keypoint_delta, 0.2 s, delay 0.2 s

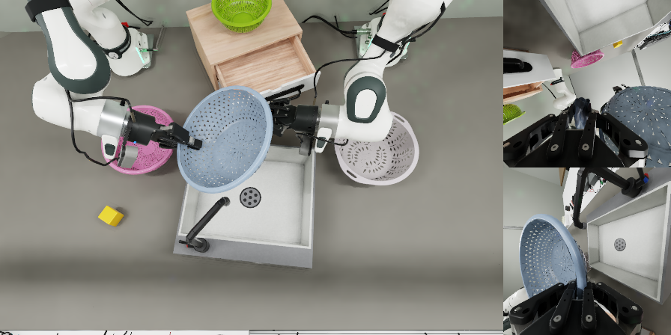R -168 700 318, 86 50 -9, -50 86 9, 12. L -15 741 431, -97 10 20, -22 -30 -93, 34. Camera 1026, -3 94 34, 100 4 0

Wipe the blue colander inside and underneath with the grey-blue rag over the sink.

R498484540439581485441551486 L472488545531595545524576479
